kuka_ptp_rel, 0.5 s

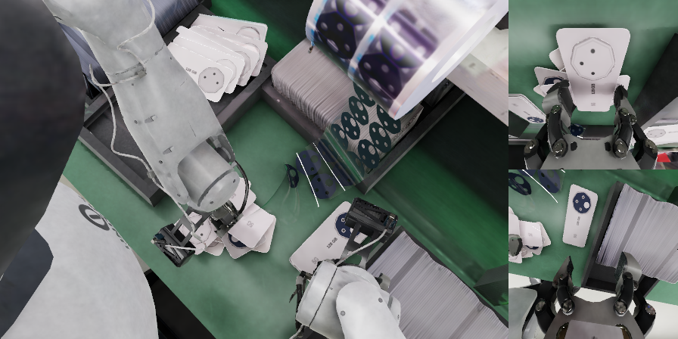R joints -25 -22 6 -130 -22 47 61, 336 -224 144, 34 4 -94, 30 -95 7, 81. L joints -9 -89 48 -98 85 -39 -10, 271 39 27, 1 0 -100, -2 100 0, 71. Camera 159 -178 965, 23 22 -95, 70 -71 0

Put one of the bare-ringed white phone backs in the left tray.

R: GRIP(82.1)
L: PTP_REL {A1 -0.09, A2 -0.09, A3 0.02, A4 -0.12, A5 -0.49, A6 0.10, A7 -0.39}
L: GRIP(63.8)
